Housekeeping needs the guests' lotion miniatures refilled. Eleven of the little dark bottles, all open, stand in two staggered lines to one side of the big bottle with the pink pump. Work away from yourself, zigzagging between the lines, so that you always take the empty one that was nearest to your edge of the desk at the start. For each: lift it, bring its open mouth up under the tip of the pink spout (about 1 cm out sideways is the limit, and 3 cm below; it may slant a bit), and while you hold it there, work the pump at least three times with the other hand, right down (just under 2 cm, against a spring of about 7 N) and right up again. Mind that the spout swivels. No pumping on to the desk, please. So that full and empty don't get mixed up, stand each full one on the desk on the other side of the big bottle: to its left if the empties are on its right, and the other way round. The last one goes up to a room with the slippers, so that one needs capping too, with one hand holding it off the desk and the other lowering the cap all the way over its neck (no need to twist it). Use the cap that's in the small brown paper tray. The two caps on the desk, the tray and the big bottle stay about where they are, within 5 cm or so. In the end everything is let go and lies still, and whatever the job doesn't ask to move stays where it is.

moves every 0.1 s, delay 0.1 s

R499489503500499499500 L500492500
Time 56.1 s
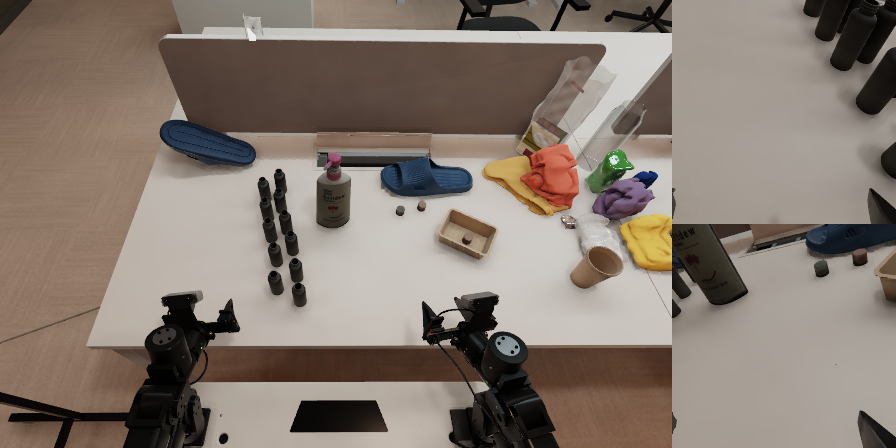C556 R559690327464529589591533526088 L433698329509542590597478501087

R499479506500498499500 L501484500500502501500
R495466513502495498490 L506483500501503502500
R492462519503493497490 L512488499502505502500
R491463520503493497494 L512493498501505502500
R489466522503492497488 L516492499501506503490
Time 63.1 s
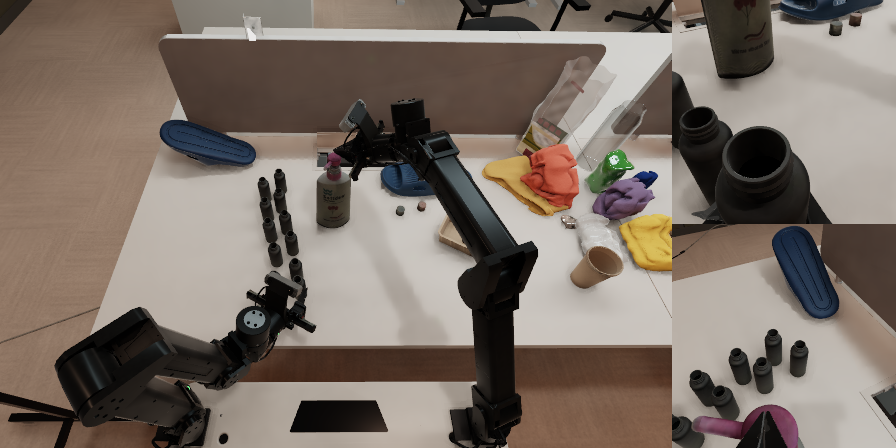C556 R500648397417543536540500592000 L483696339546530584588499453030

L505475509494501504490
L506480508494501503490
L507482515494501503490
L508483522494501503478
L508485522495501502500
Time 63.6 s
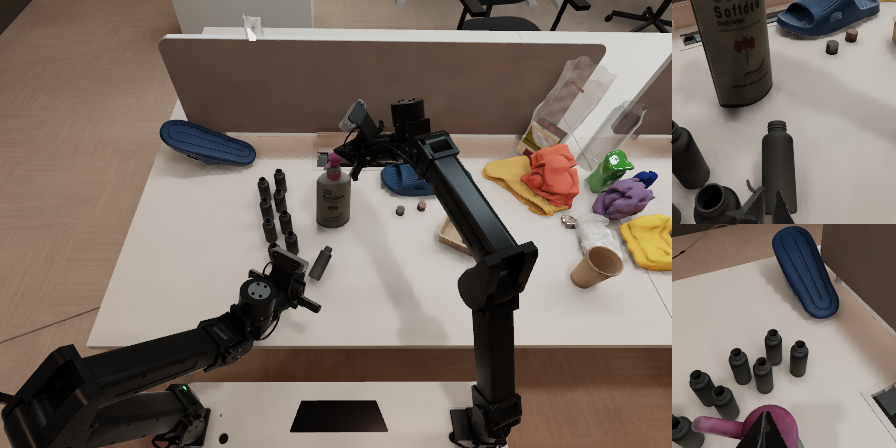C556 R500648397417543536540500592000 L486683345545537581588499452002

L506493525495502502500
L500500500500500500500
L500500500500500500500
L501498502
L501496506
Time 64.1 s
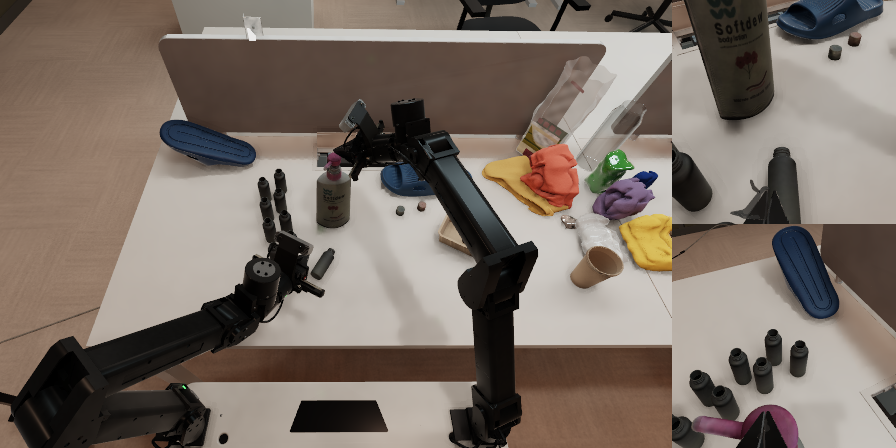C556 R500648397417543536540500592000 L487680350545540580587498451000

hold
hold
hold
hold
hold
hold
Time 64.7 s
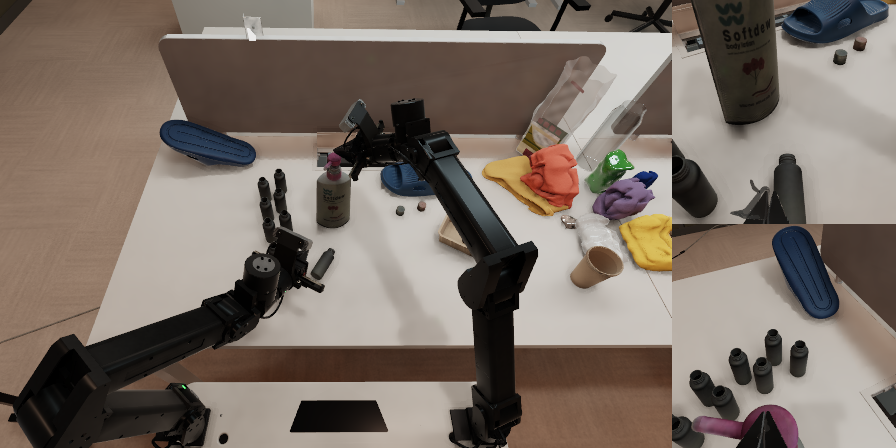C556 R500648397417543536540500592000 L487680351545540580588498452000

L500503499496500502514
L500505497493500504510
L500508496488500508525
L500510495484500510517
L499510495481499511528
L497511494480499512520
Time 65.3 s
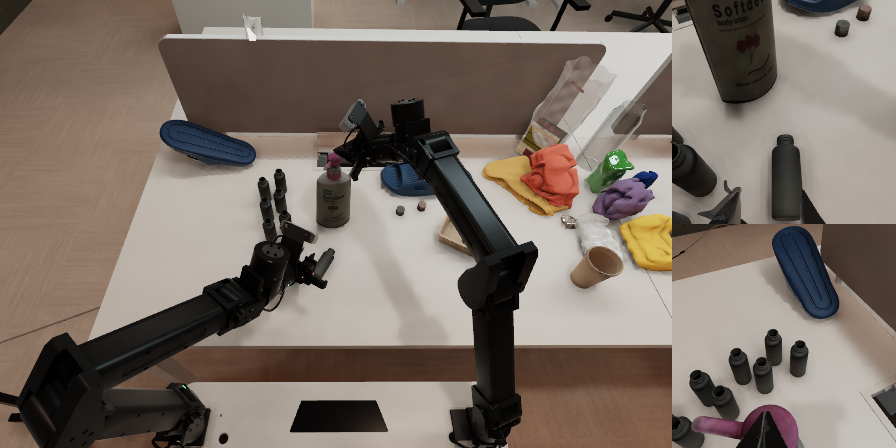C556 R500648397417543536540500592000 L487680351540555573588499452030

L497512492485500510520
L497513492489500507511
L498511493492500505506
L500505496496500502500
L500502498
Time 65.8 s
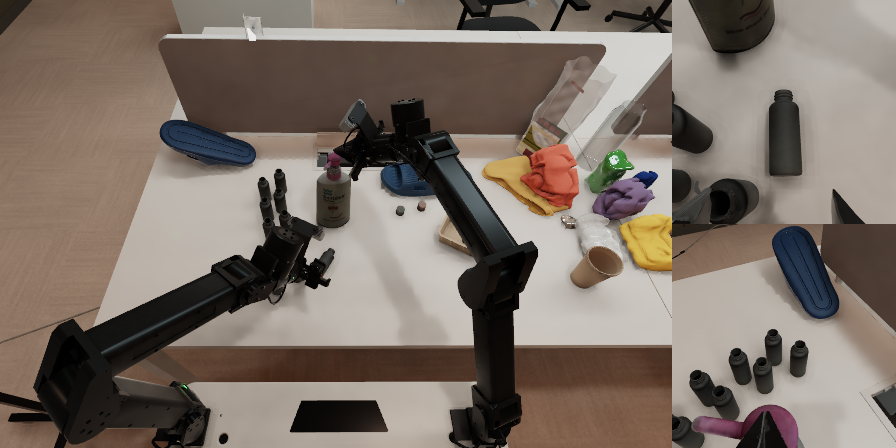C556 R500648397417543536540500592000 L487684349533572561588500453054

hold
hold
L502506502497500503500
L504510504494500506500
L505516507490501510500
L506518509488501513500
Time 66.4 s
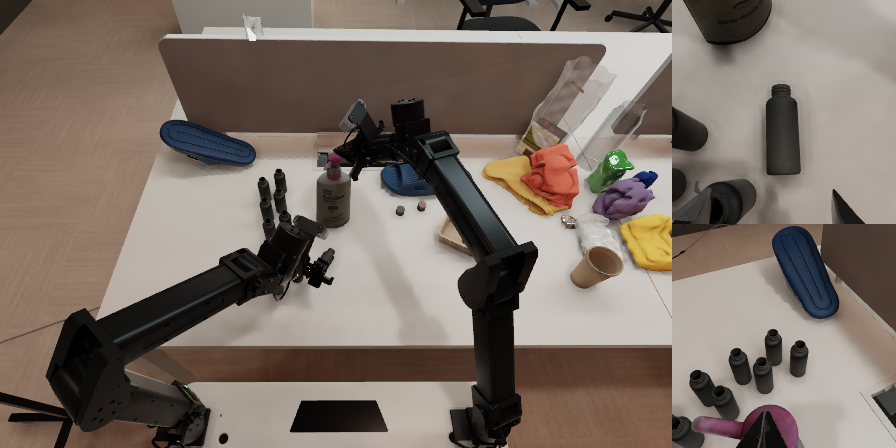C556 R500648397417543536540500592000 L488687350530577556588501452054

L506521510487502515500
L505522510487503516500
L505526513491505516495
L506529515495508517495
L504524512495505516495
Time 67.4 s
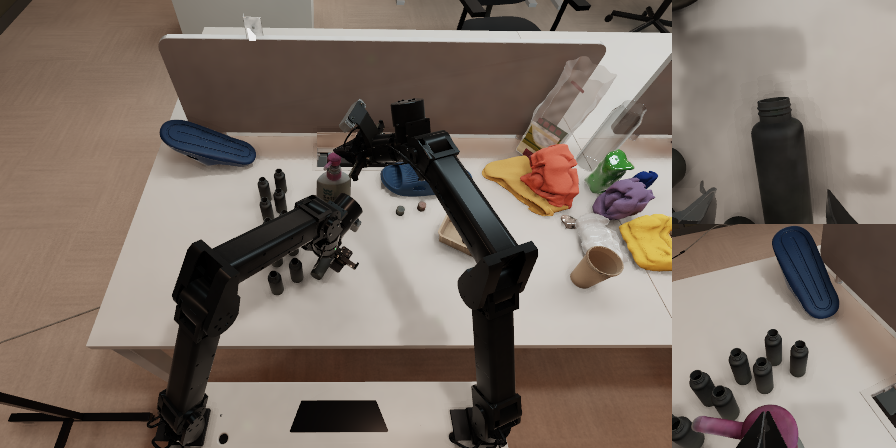C556 R500648397417543536540500592000 L496703361496597526583517447049

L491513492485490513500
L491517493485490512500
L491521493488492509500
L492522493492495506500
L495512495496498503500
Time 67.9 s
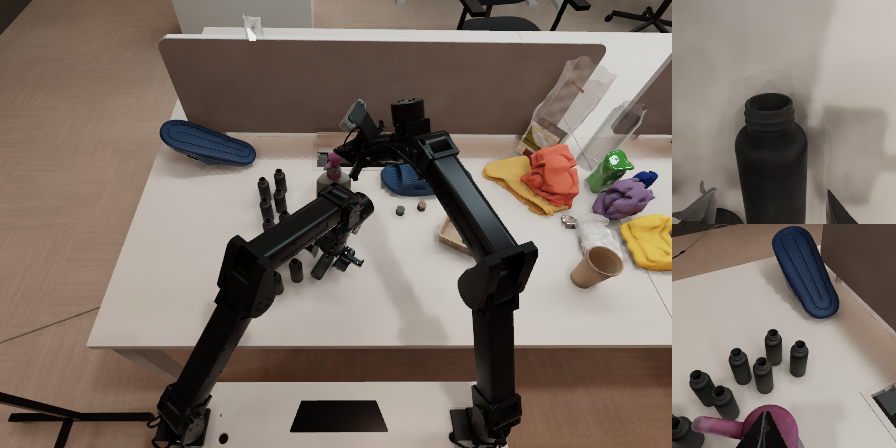C556 R500648397417543536540500592000 L494711360480598504587520455049

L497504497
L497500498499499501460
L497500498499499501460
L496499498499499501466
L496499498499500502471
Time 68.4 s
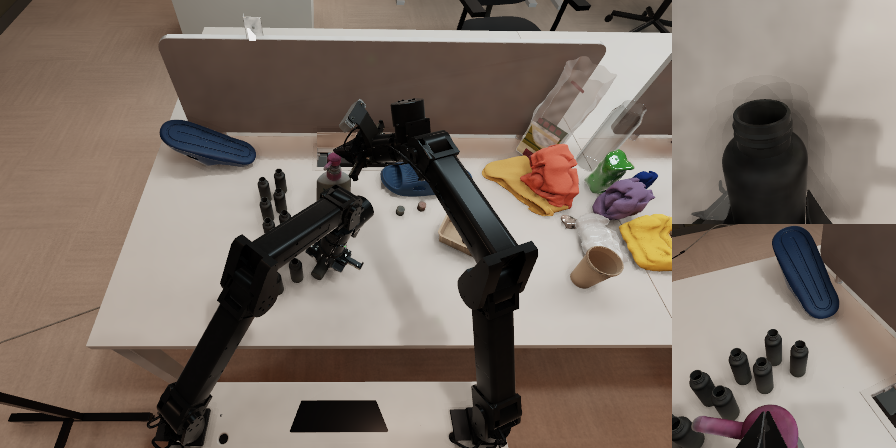C556 R500648397417543536540500592000 L494713359479598502587519455030

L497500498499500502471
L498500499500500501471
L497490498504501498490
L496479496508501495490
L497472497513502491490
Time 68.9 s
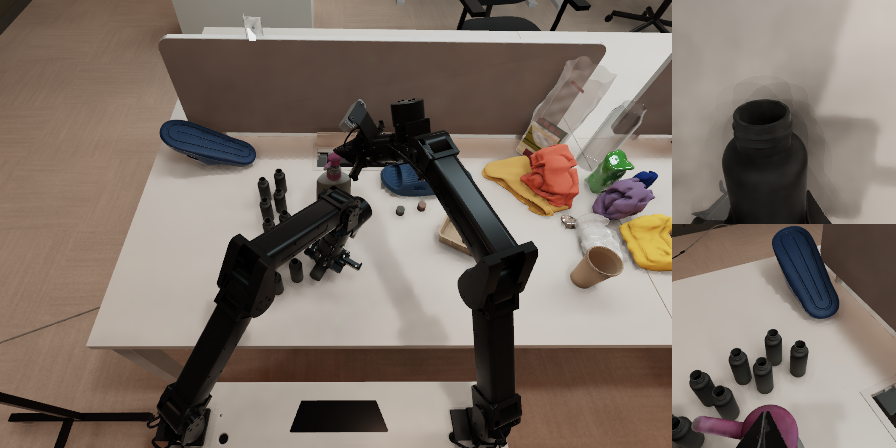C556 R500648397417543536540500592000 L493712358480598503588520456030

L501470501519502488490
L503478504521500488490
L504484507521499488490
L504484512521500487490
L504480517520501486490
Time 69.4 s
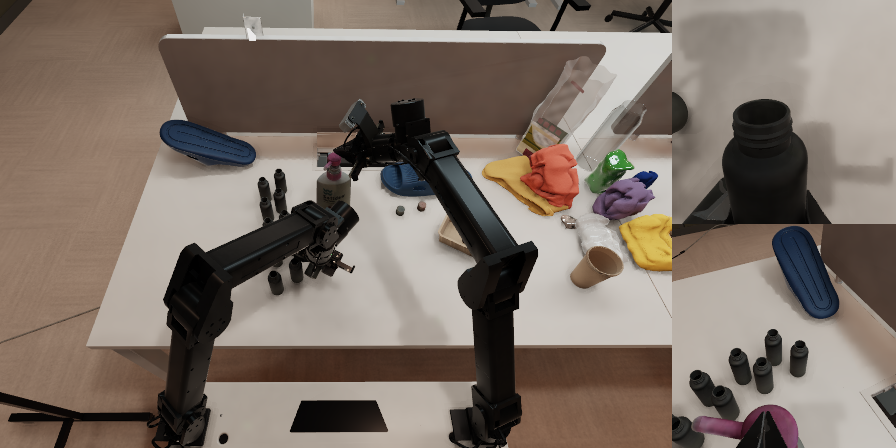C556 R500648397417543536540500592000 L491702356494596528590517460030

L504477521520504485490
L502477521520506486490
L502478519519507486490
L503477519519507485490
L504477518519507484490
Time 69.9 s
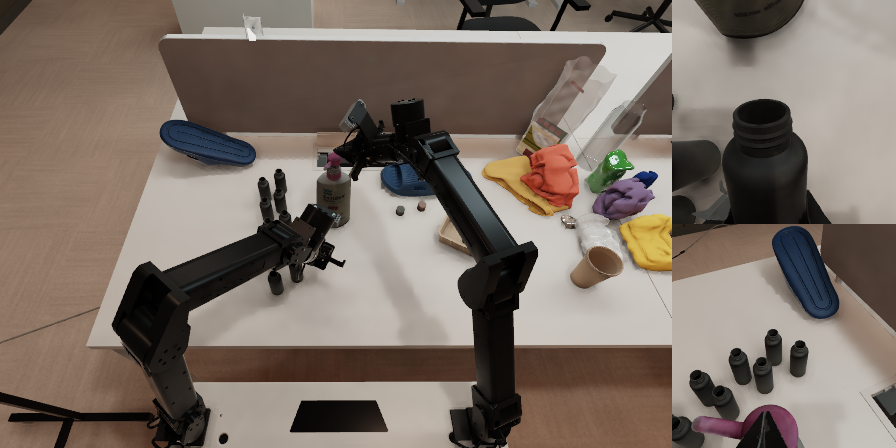C556 R500648397417543536540500592000 L489695362515583553591510459030

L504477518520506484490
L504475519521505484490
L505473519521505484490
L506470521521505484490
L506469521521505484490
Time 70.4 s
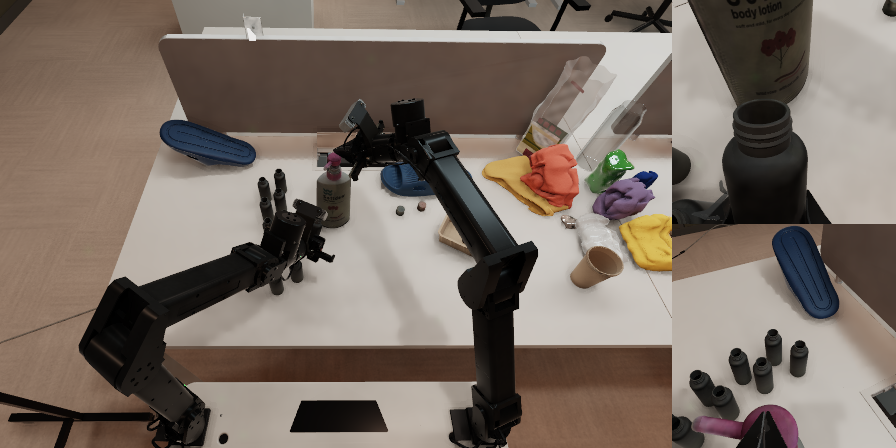C556 R500648397417543536540500592000 L488689369534561571590502455030

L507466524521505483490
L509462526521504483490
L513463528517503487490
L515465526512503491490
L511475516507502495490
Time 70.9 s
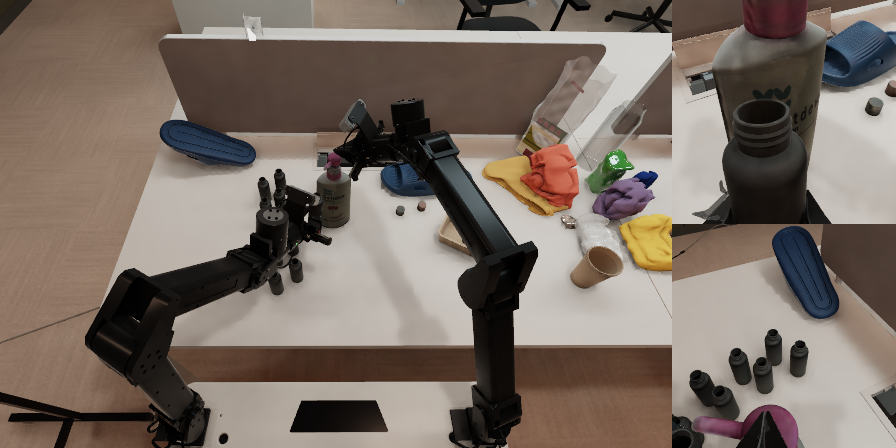C556 R500648397417543536540500592000 L491677380547533582587496452030

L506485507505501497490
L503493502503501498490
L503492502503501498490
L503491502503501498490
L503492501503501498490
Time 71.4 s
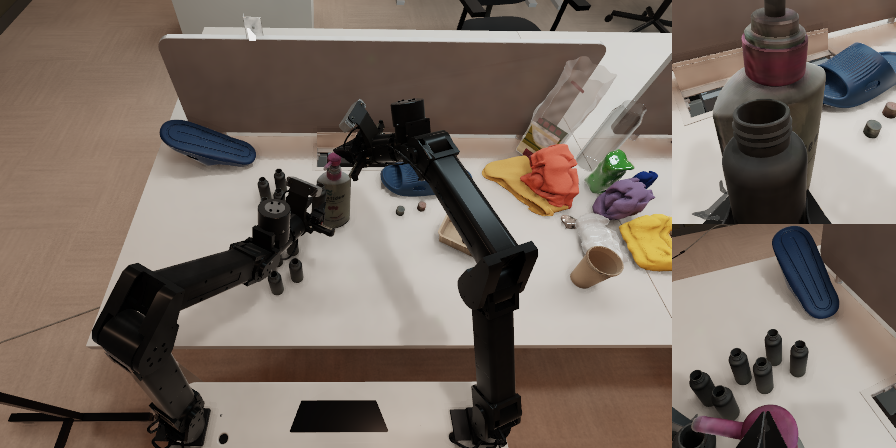C556 R500648397417543536540500592000 L493674383548530582587495451030

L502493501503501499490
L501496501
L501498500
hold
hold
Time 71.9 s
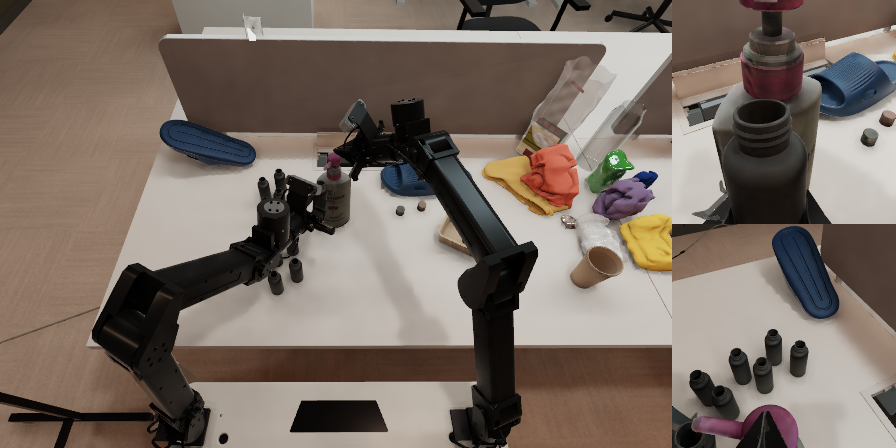C556 R500648397417543536540500592000 L493673384549527583587495450030

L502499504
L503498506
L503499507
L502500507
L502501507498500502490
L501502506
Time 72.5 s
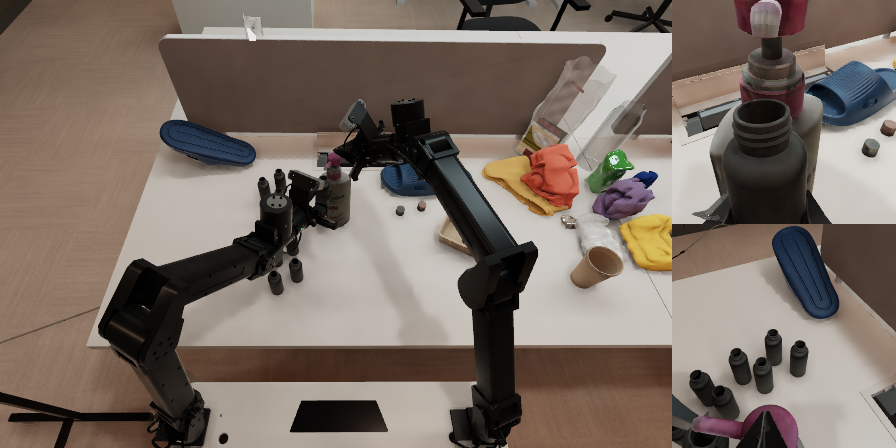C556 R500648397417543536540500592000 L495671387549526583587495450030

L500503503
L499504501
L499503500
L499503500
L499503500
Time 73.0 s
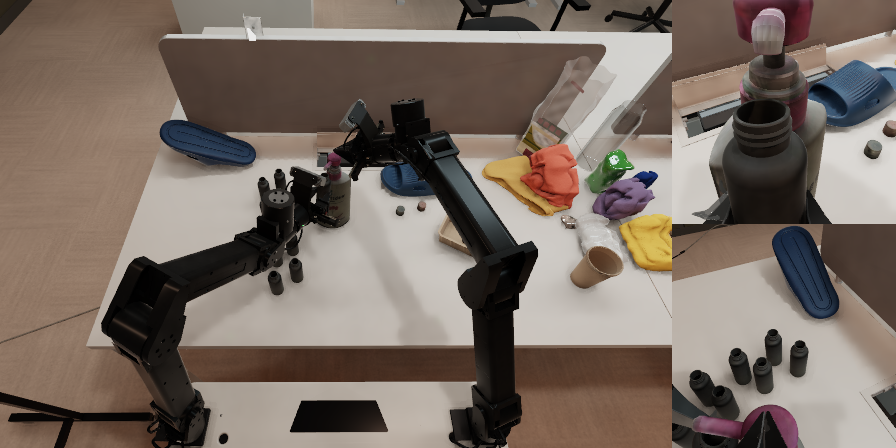C556 R500648397417543536540500592000 L495671388549527583587495450030

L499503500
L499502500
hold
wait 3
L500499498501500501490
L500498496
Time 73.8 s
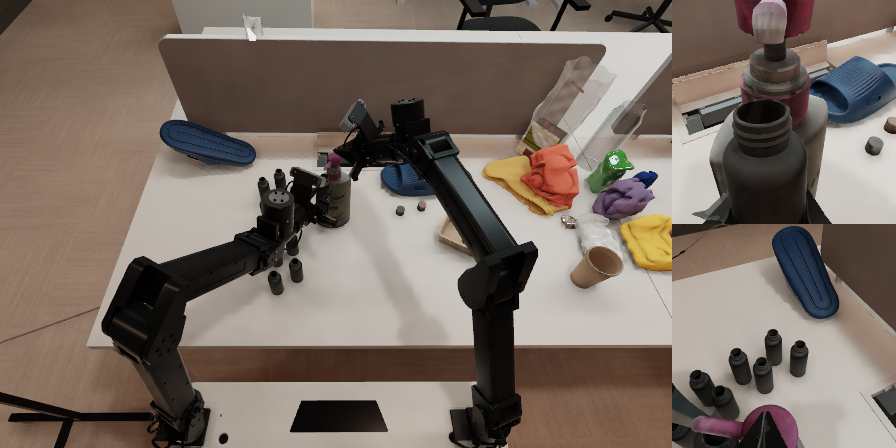C556 R500648397417543536540500592000 L495672388549528583587496450030

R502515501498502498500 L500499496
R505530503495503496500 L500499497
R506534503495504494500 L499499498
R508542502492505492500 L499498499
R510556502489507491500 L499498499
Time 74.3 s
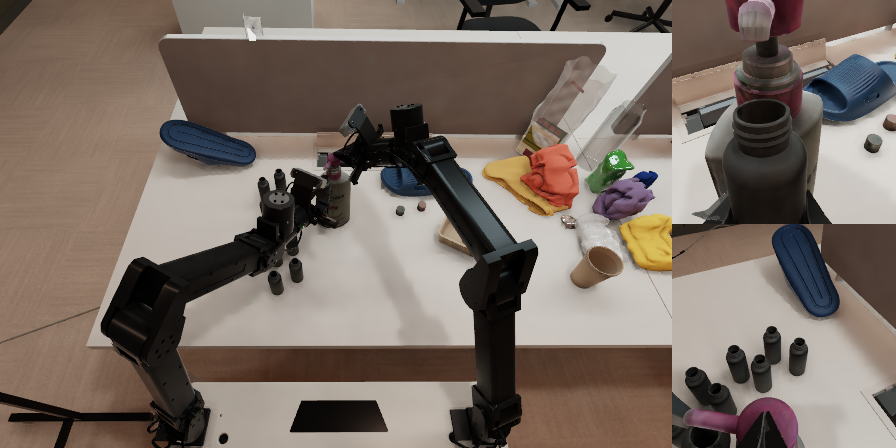C556 R500651398417543536540500592000 L495672387549529582586497450030

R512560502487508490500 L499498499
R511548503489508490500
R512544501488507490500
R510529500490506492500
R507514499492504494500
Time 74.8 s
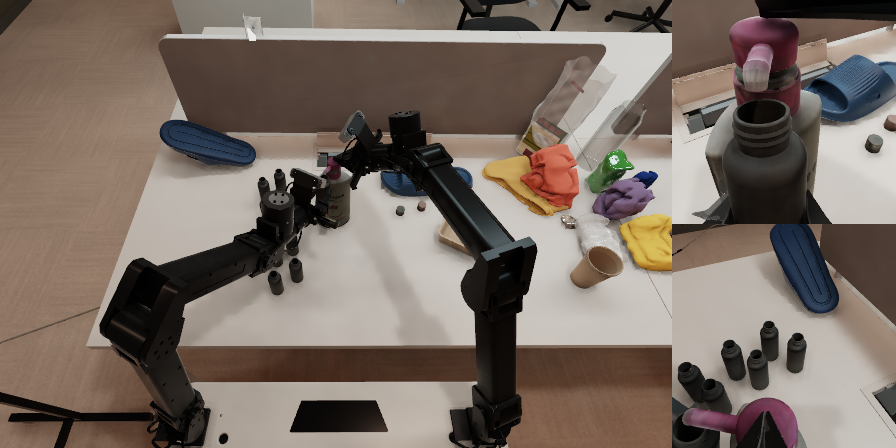C556 R500655398417543536540499592000 L495671387549528583587497450030

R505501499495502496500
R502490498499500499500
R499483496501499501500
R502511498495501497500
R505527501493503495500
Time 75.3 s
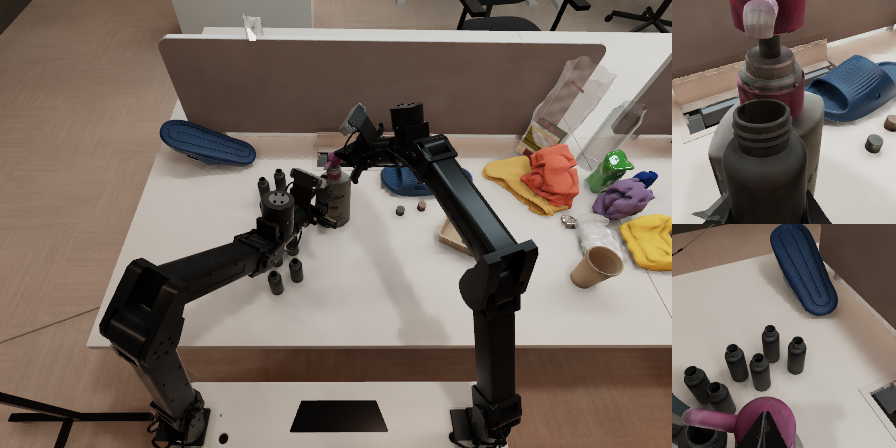C556 R501650398418544536540500592000 L495671387549528583587497450030

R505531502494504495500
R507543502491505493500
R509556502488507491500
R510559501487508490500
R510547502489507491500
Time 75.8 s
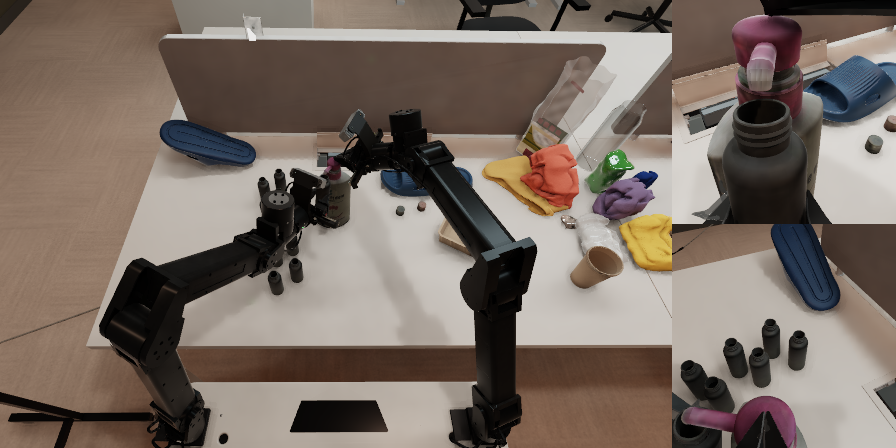C556 R500655398417543536540499592000 L495671387549528583587497450030

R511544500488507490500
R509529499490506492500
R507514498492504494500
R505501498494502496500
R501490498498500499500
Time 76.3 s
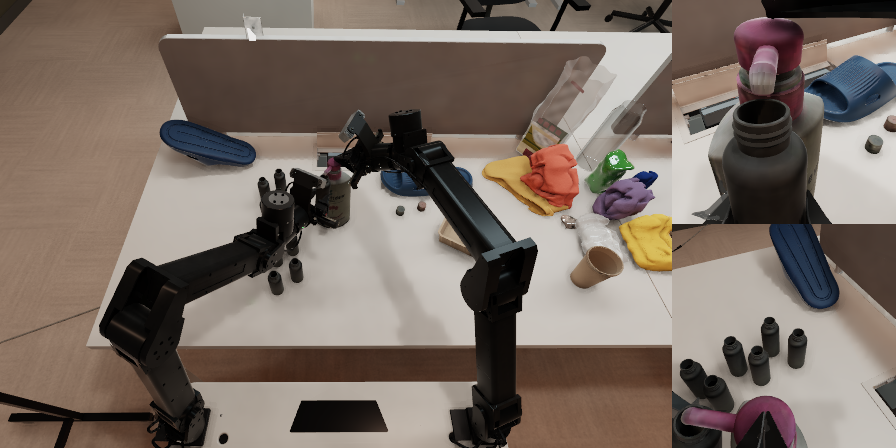C556 R501654398418544536540500592000 L495671387549528583587497450030

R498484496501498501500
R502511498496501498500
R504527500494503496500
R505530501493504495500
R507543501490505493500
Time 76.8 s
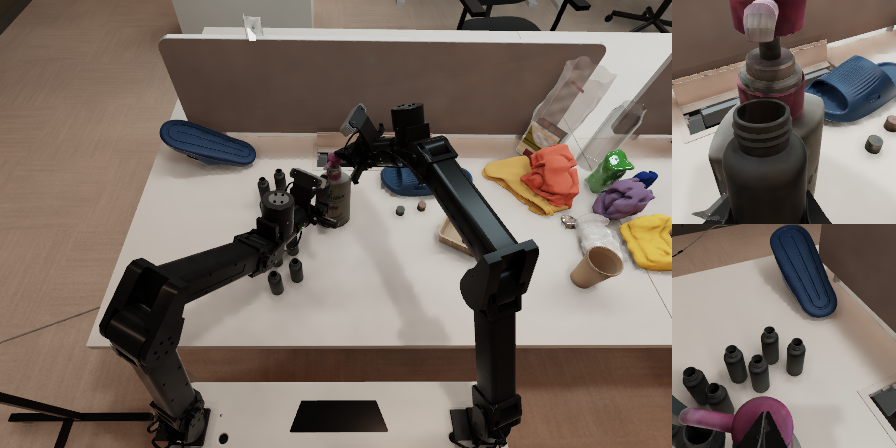C556 R501650398417542537540499592000 L495671387549528583587497450030

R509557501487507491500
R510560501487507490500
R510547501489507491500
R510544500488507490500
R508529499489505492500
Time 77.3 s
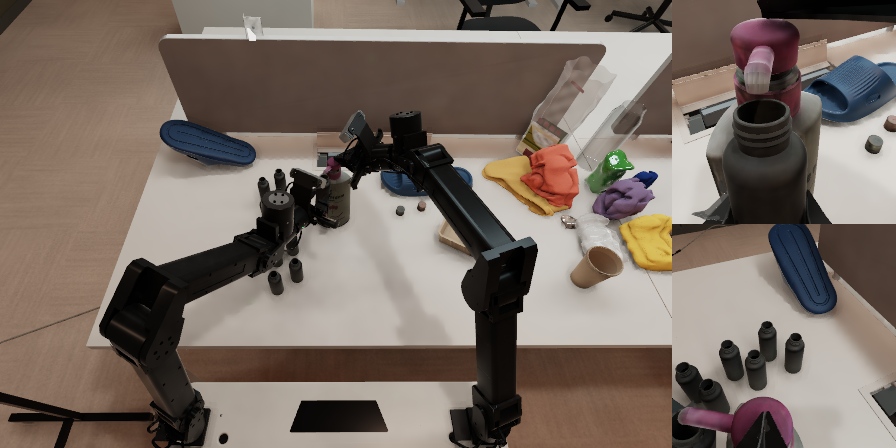C556 R500655398417542537540498592000 L495671387549528583587497450030

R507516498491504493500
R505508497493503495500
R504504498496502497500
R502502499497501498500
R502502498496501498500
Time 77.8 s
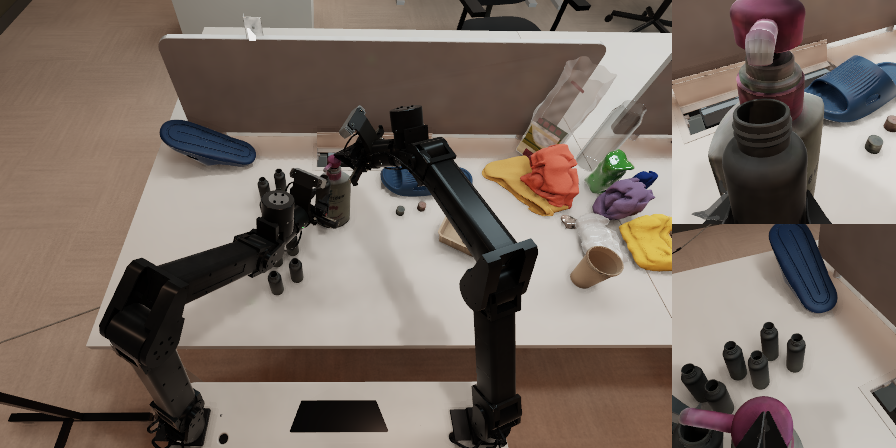C556 R501651398418543537540499591000 L495671387549528583587497450030

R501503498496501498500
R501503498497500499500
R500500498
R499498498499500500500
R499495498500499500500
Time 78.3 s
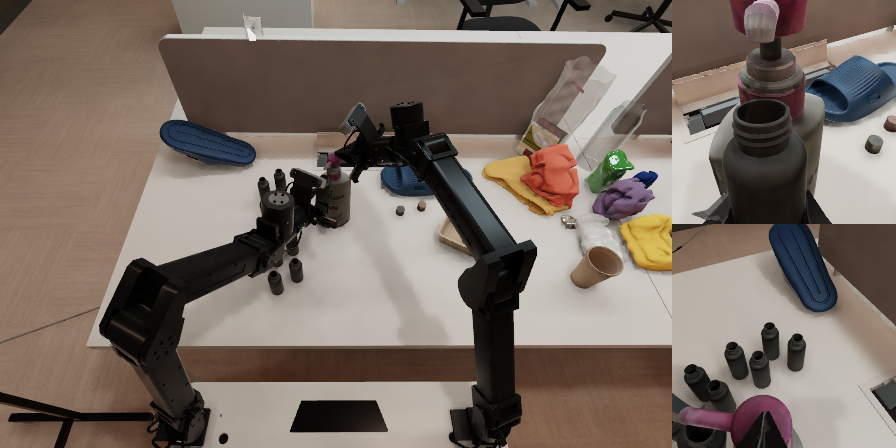C556 R501650398418545536541501591000 L495671387549528583587497450030

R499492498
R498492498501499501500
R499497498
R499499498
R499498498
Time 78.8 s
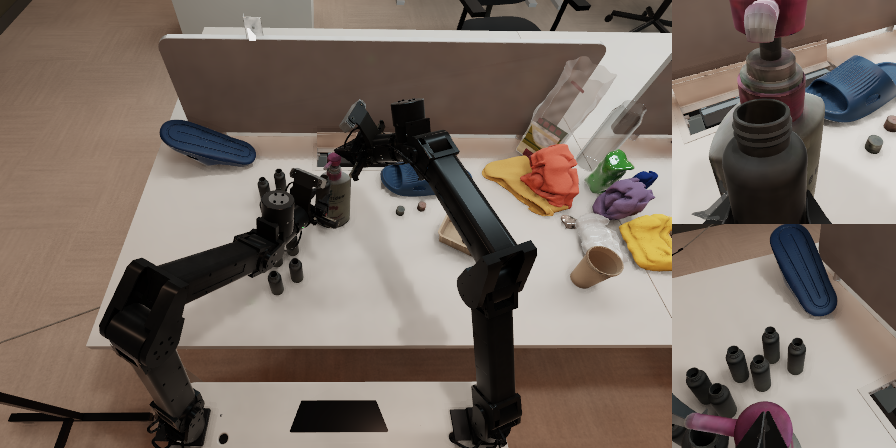C556 R501649398418544536540500592000 L495671387549528583587497450030

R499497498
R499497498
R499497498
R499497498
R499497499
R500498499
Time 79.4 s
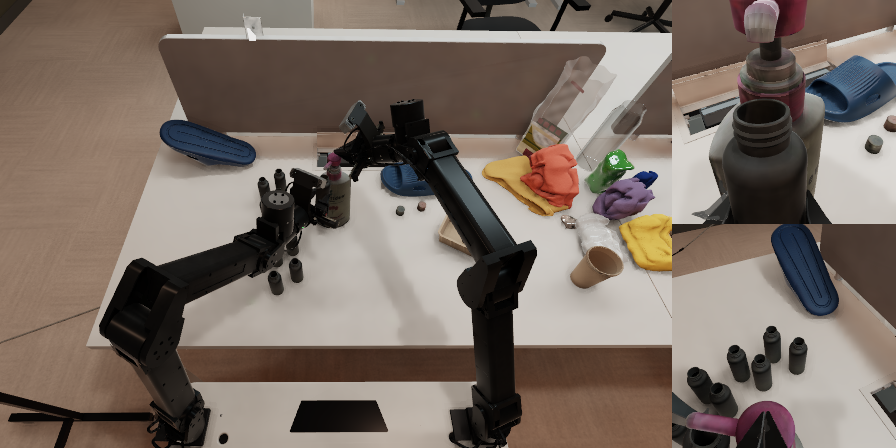C556 R500649397418544536540500592000 L495671387549528583587497450030

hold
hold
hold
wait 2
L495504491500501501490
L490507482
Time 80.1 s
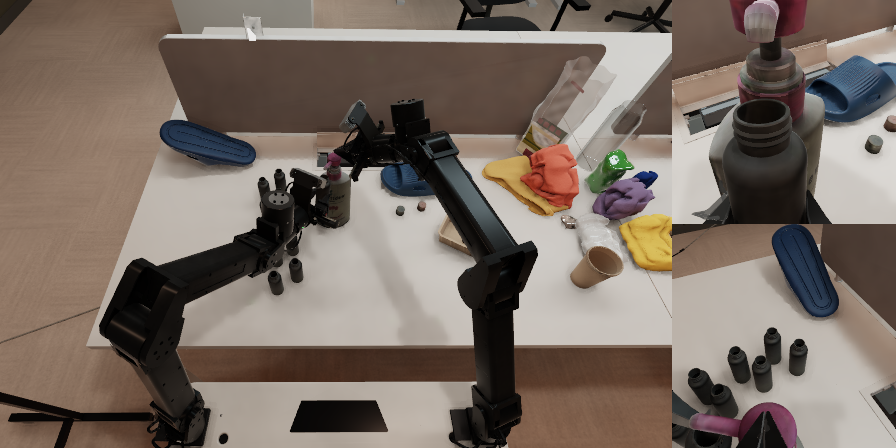C556 R500648397418544536540500592000 L494672386549528583587497450030

L489510477501502500490
L491510475502503499490
L508510482503504498490
L525508490503505498490
L536510494504506498490
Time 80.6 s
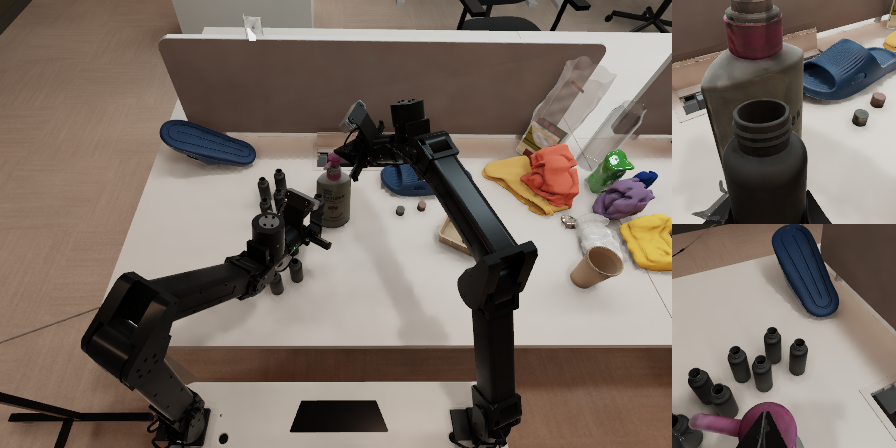C556 R500648397418544536540500592000 L494676376552526581585498447030

L535514496503505498490
L535511498504505497490
L536510499504505497490
L536511500504505497490
L536512500503505497490
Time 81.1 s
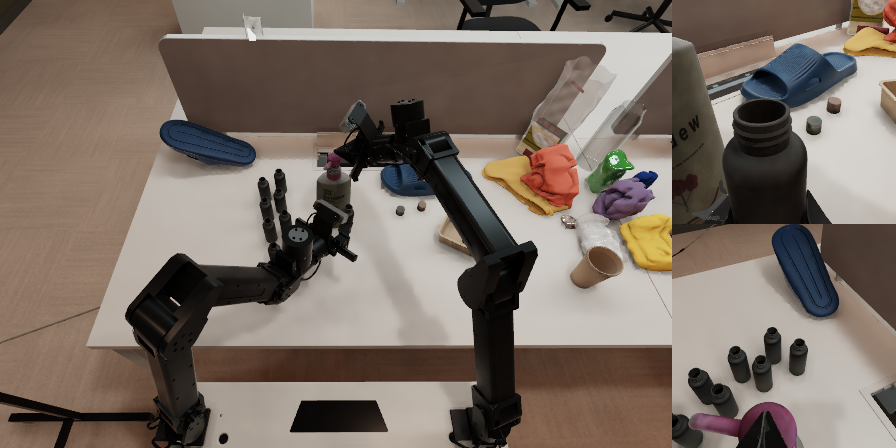C556 R500648397418544536540500592000 L511683374560521577579498438030

L522507501502503498490
L523508501502503498490
L529510502503504498490
L537516500503506498490
L524511500502504499490
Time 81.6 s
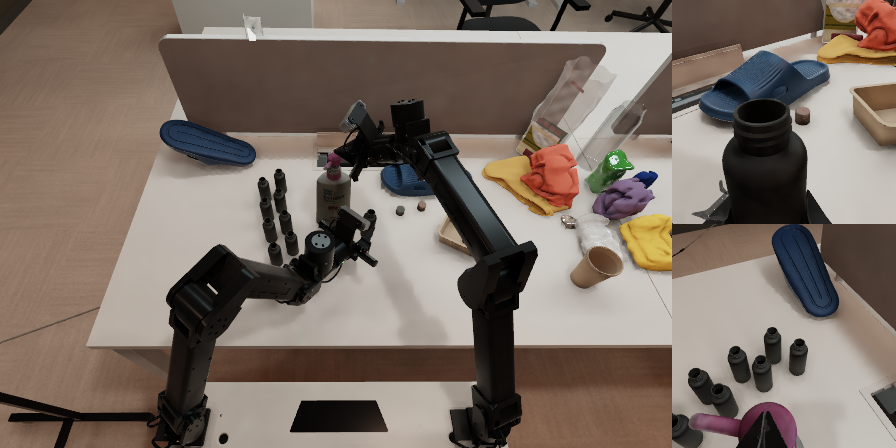C556 R500648397418544536540500592000 L525688375566516573574499433030

L522511501502504498490
L528513503503505497490
L535520501502507498490
L523514499501505499490
L520515502501504499490
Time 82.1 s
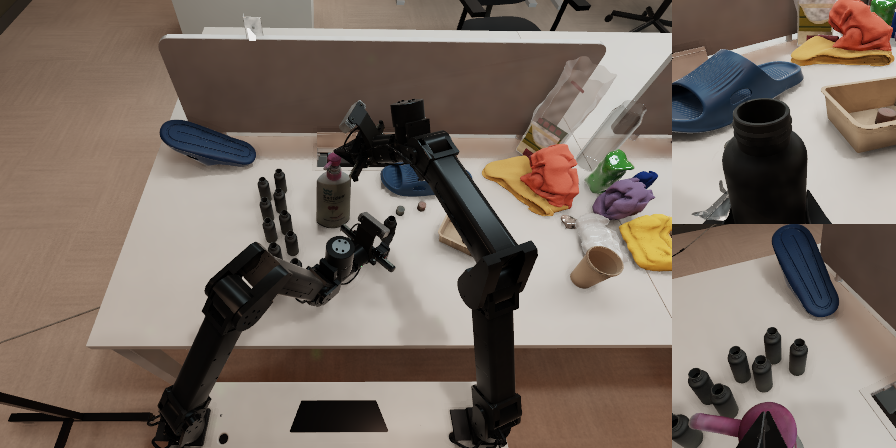C556 R500648397418544536540500592000 L538695376572512569569499428030

L523520505502503498490
L522524502501504499490
L515522500501503500490
L510516503
L506511502
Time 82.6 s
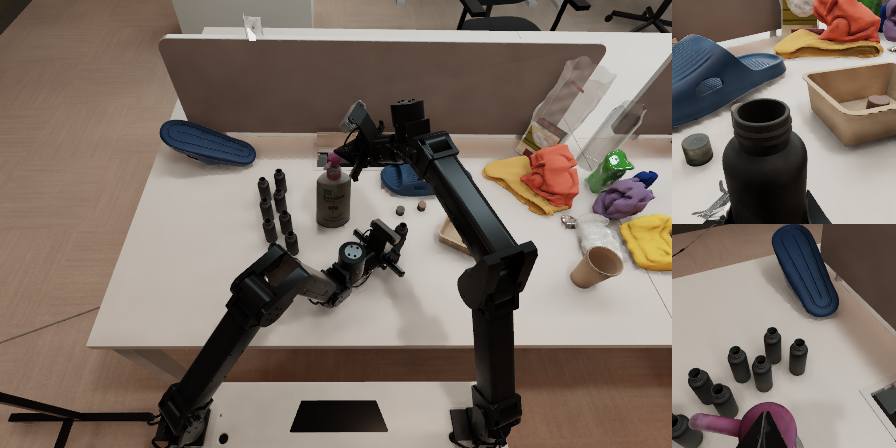C556 R500648397418544536540500592000 L546703378574509566567499425030

L503507500
L502501500500501499525
L501500500500501499525
L501501499500501500521
L501502499499501500505
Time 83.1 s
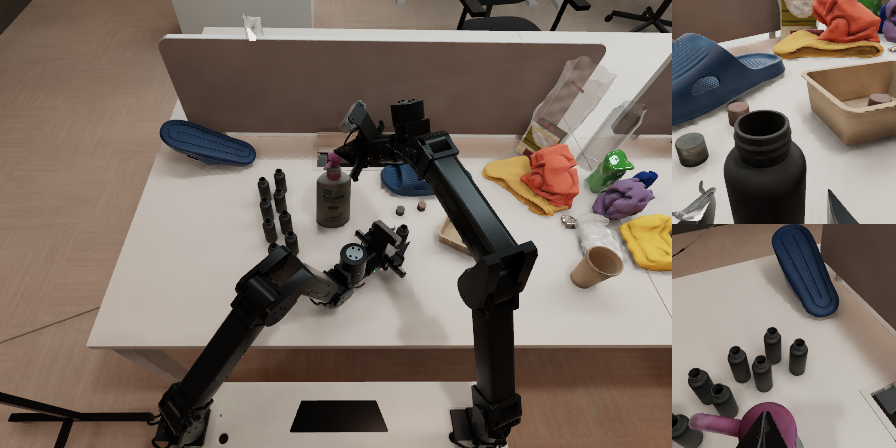C556 R500648397418544536540500592000 L547705378575508566566500425051

L492495493
L483489487498500502500
L476481483498500502500
L473477484498499502500
L471482483498499503500
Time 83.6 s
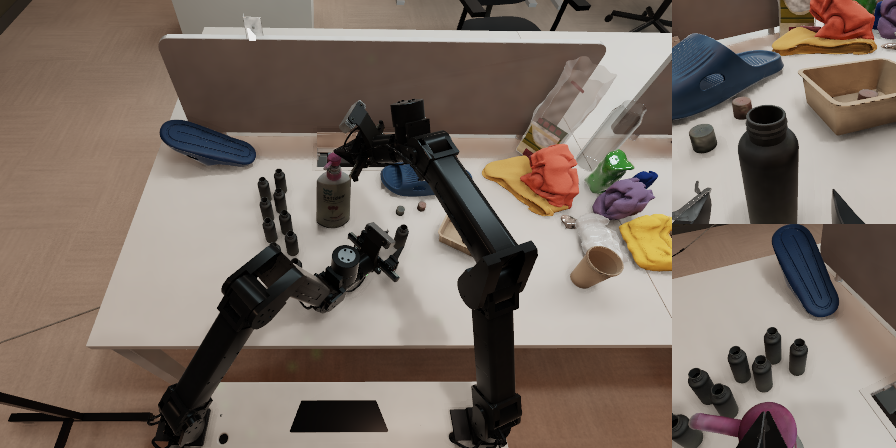C556 R500648397418544536540500592000 L540700373575511566566499425054

L481490490
L480493489498499503500
L474494485496499504500
L469489483496499504500
L479493490498499503500
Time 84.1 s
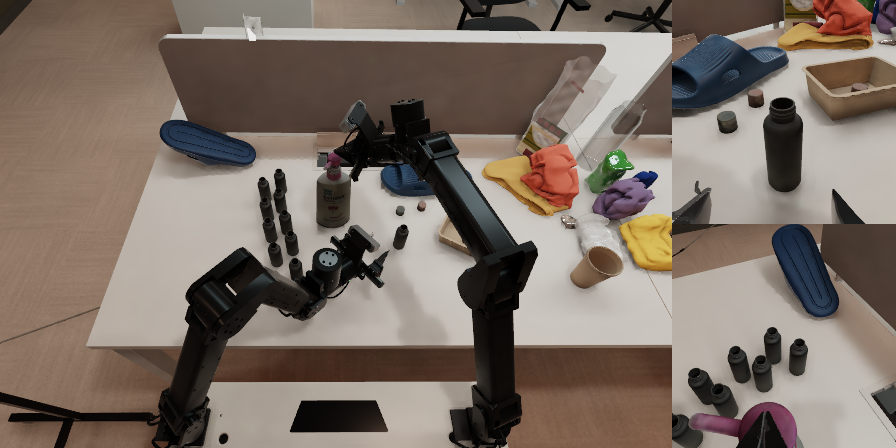C556 R500648397418544536540500592000 L529694365573516566567499426054

L478497489497499503500
L472498484496500504500
L467493483496499504500
L479496489498500503500
L479500488497500503500
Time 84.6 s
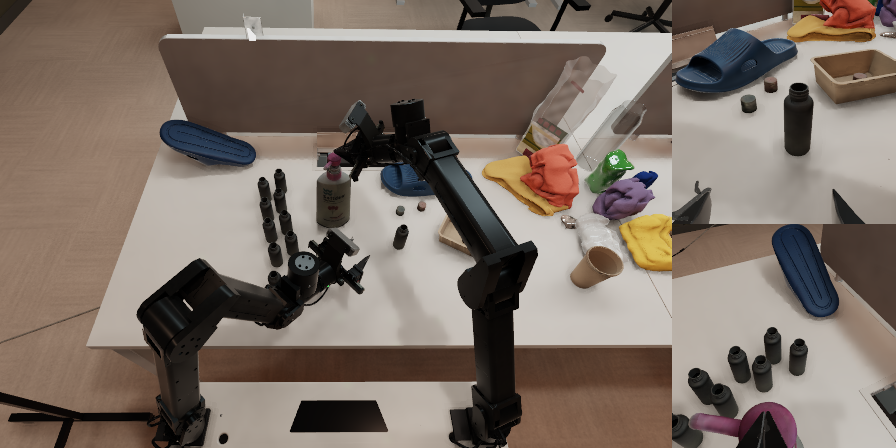C556 R500648397418544536540500592000 L517688358571521567569499427054

L472501484496500504500
L466498483497499503500
L478500489498500503500
L477503489497500503500
L471504485497500503500
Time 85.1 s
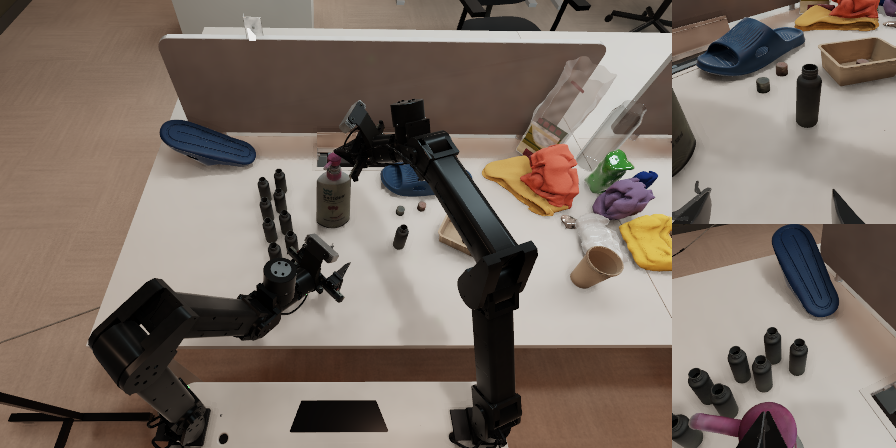C556 R500648397418544536540500592000 L505686352570525567569499428054

L466503483497499503500
L478504489498500502500
L477505489498500502500
L471506486497500503500
L465505485497500503500
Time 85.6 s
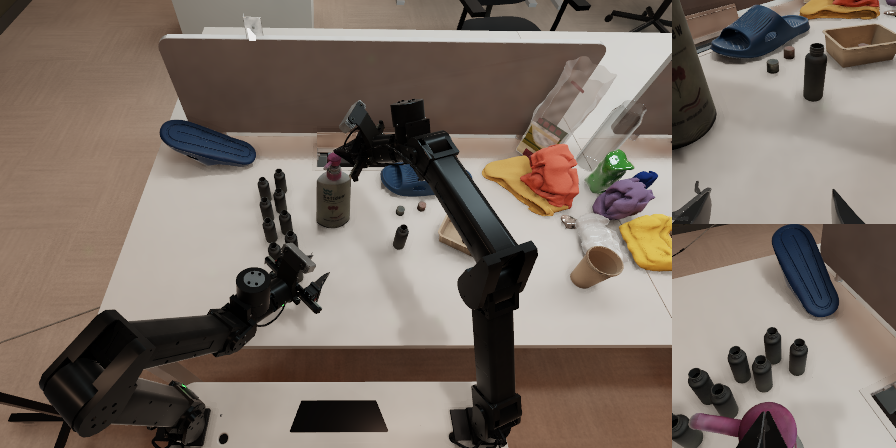C556 R500648397418544536540500592000 L492686345568527568570499429054

L477507490497500502500
L477509489497501502500
L471508487497500503500
L465508485496500503500
L477509489496501503500
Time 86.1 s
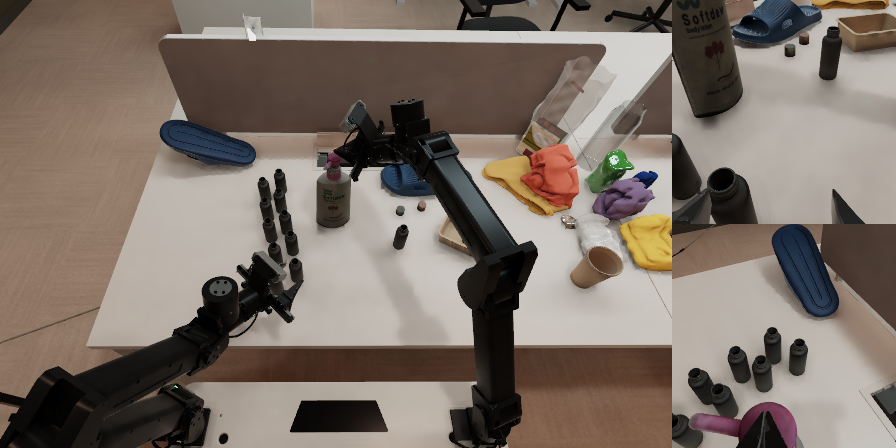C556 R500648397418544536540500592000 L478685340566529569572500431054

L480510489496501502500
L479509490497501502500
L478508491497501502500
L483508491496501502500
L487508492496502501500
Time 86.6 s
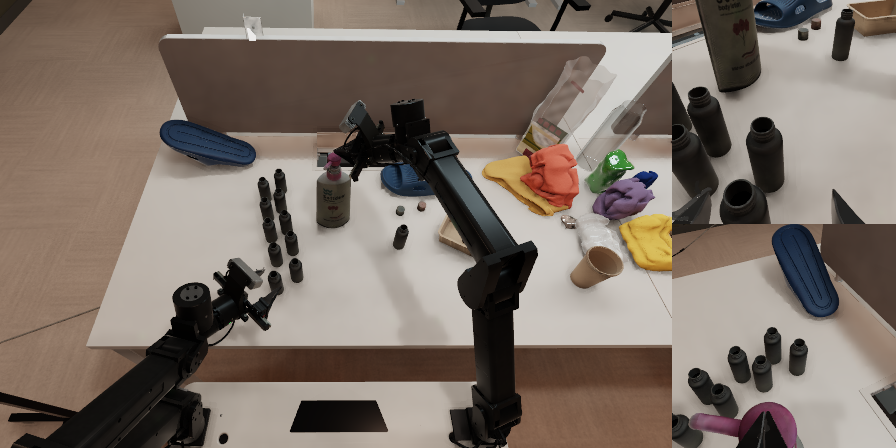C556 R500648397418544536540500592000 L467686336565532569573500432054

L489508493496502501500
L492508495497501501500
L493507497497501501500
L493506499
L494505499
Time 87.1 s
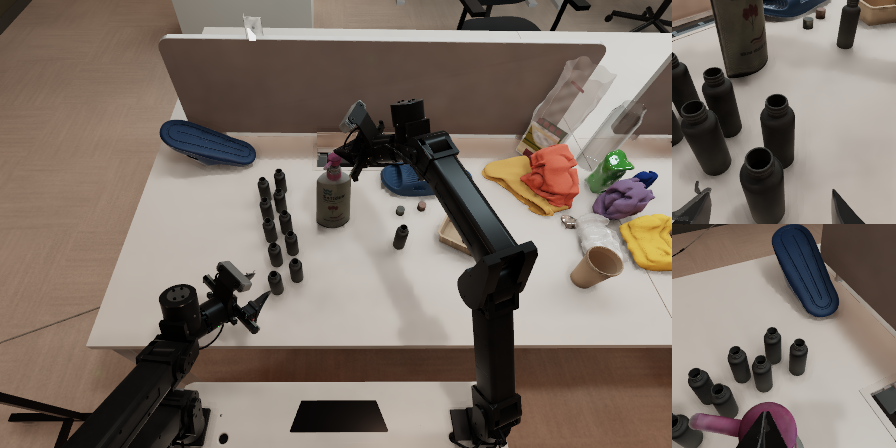C556 R500648397418544536540500592000 L461688335564534569573499432054

L495503500
L496502500
L499502499
L501502498
L501502498
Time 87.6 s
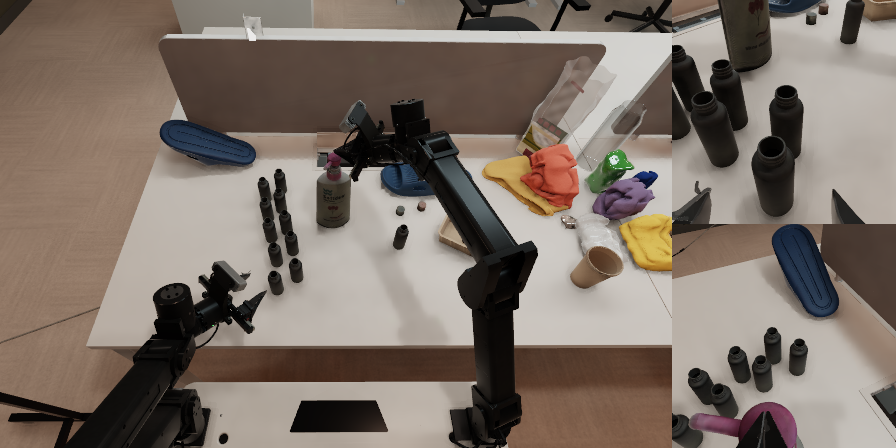C556 R500648397418544536540500592000 L459689335564534568573499432054

L501502499
L501502498
hold
hold
hold
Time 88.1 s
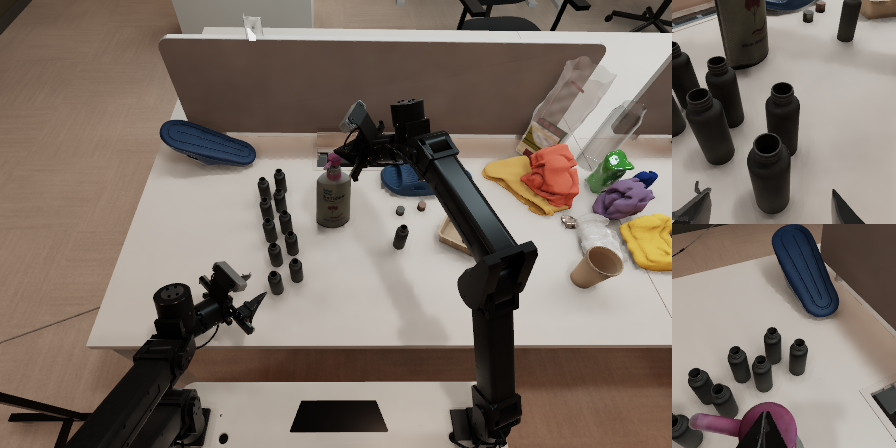C556 R500648397418544536540500592000 L459689335565535567572498431054

hold
L502506505
L505512509501499499500
L508516513503499499500
L509518516504498498500
L510519518504498499500
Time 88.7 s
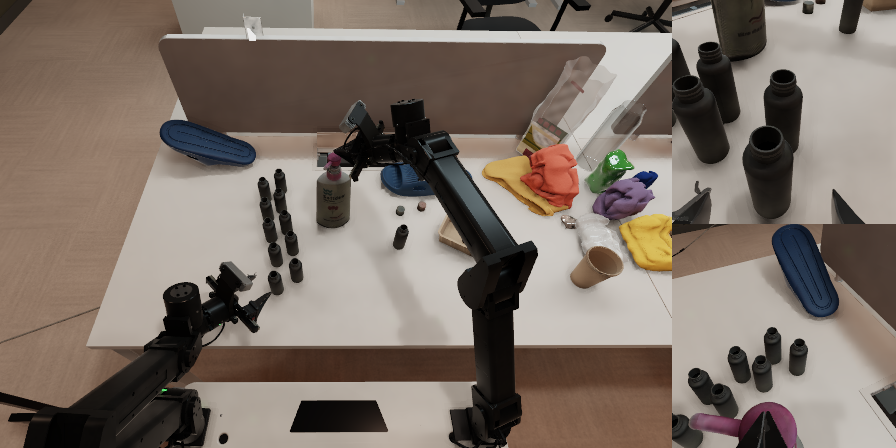C556 R500648397418544536540500592000 L462696338566536567572497431054

L511519518504498499500
L511517517504498499500
L510514515504498499500
L505504511504498499460
L501498505503498499460
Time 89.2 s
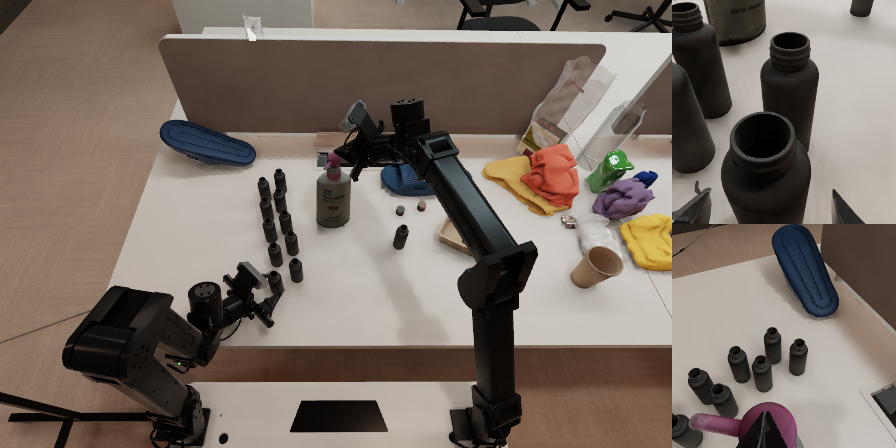C556 R500648397418544536540500592000 L467706344566534567572498431048

L499497502502498499460
L499500500500499500470
L499500500500499500471
L499500500500499500471
L499490500
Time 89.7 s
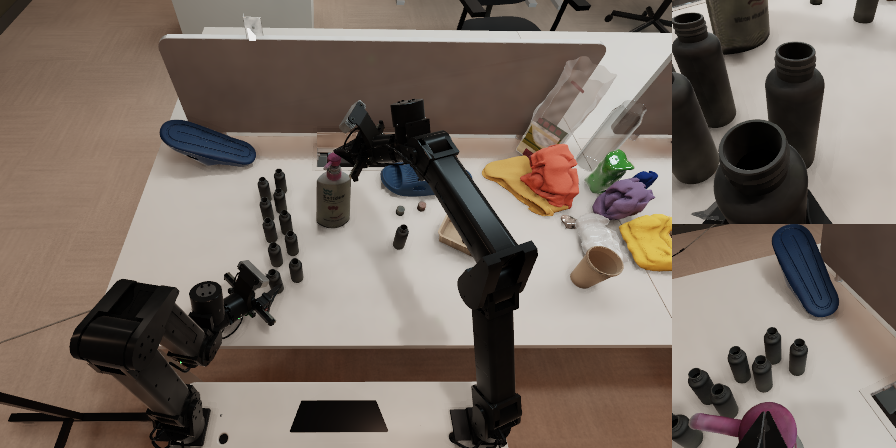C556 R500648397418544536540500592000 L467706345565533568572499431031

L499479499499498500490
L499471500497498501490
L498471501494497503490
L500467507492496504490
L502464511490496505490
